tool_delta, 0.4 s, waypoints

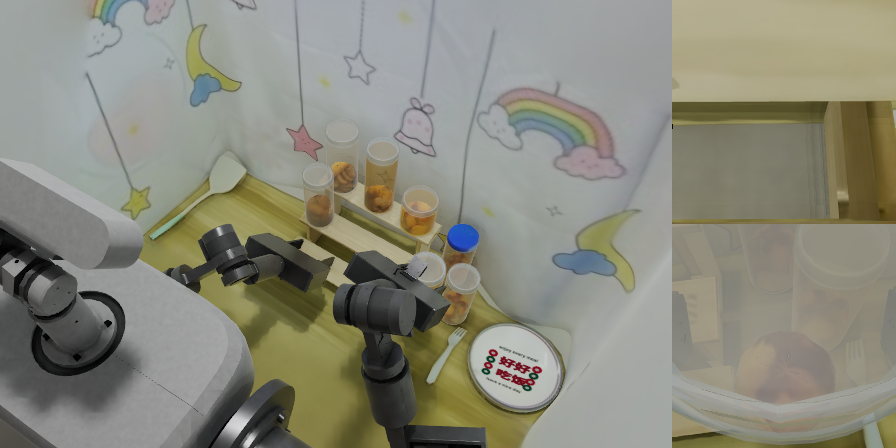R 155 949 534, 47 71 52, 75 -1 -66, 67. L -62 1118 702, 40 70 59, -83 0 56, 79. Camera 1176, -1 82 57, 100 1 0

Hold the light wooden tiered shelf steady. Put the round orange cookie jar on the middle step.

R504490497500501500489 L503500500499500500501
